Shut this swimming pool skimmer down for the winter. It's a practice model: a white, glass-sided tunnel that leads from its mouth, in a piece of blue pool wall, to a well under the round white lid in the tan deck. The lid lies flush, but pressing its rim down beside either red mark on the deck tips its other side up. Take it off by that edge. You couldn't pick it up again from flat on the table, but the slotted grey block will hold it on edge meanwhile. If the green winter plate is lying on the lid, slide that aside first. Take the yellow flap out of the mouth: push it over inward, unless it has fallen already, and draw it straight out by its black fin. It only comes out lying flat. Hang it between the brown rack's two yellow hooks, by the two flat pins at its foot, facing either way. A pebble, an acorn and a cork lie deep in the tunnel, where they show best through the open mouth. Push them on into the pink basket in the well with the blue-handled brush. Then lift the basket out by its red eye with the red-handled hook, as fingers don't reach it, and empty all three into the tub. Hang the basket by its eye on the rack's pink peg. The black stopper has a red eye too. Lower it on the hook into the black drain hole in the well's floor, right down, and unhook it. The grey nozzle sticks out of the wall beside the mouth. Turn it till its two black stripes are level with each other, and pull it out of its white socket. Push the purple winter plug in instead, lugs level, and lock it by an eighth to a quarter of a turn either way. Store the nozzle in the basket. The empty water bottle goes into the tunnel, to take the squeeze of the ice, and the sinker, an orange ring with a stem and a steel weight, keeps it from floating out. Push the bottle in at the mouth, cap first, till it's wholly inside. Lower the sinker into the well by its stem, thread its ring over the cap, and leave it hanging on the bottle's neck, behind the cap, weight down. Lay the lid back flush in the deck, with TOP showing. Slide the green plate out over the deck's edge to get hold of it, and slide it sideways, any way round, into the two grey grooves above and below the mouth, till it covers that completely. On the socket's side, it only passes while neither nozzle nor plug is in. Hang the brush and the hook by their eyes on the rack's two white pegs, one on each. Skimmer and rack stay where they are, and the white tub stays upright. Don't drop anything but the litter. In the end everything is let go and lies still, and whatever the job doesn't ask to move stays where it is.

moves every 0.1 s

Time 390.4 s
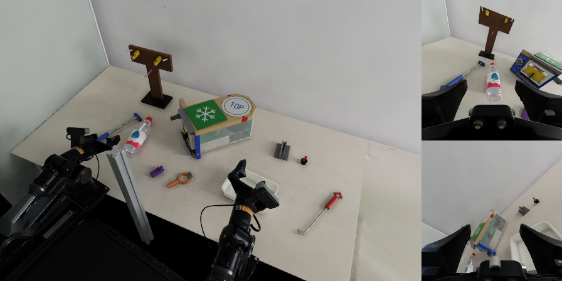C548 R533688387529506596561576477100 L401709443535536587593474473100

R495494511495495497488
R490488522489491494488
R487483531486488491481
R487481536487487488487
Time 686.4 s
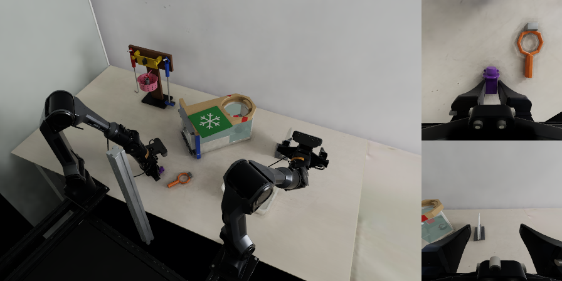C548 R582695422540534585590500457099 L445745425520597514553501415024

L496503500
L496503499
L496503499
L496503499
L496503499
L496503500
L496503499
L497503500
L497503500
L496503499
L497503499
L497490500
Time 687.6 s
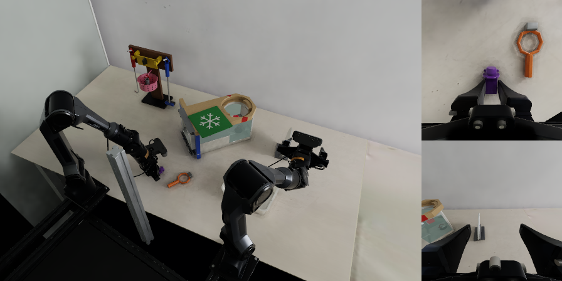C548 R582695422540534585590500457099 L445745425520597514553501415024

L498477500500498501490
L503479504500491501490
L511484509500483500490
L518490513500478498490
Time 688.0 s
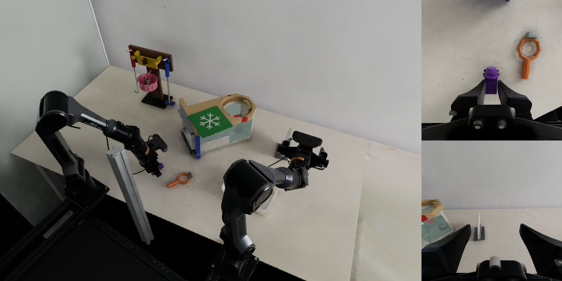C548 R582695422540534585590500457099 L446740426518597515563501422024

L520493514501477499490
L518495514500477500490
L517496513500478500490
L512496510501485500490
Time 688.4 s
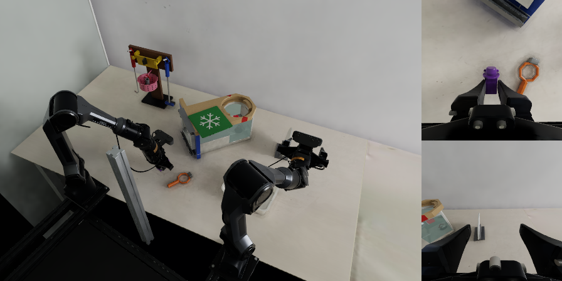C548 R582695422540534585590500457099 L452739430514597519581500441024

L509502507501490500490
L507506505501493500490
L506505504501495500490
L506504503
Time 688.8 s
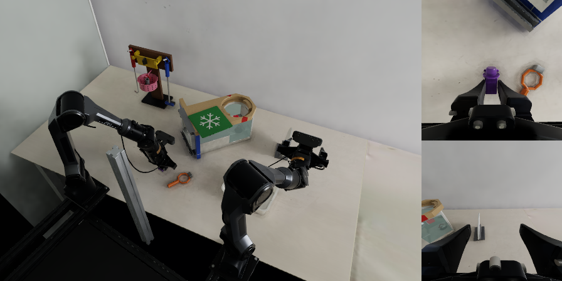C548 R582695422540534585590500457099 L452742431510597520586502448024

L507504503
L506505502
L505506502
L503506501
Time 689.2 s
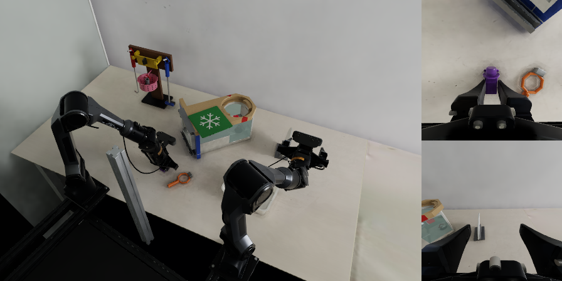C548 R582695422540534585590500457099 L453744432511597521586501449024

L502505501
L501503500501501500517
L501501500501501500517
L501500500501501500513
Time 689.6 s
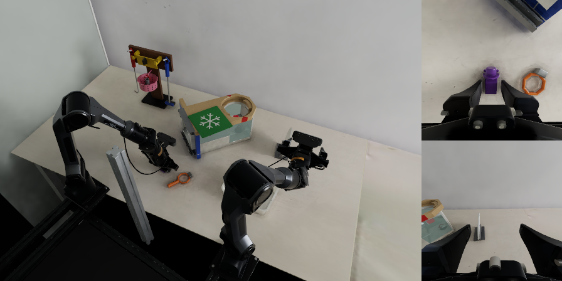C548 R582695422540534585590500457099 L453745432512597521586501449039

hold
hold
hold
hold
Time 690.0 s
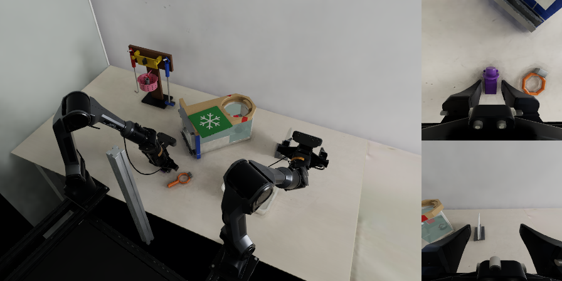C548 R582695422540534585590500457099 L454745432512597521586501448039

hold
hold
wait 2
L498486497
L496472495
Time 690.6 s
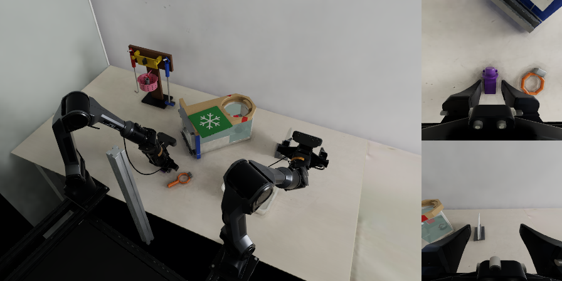C548 R582695422540534585590500457099 L454743432512597522585501448039

L494466495499501495500
L492465497498502491500
L494479500498504485500
L494493503498505481500
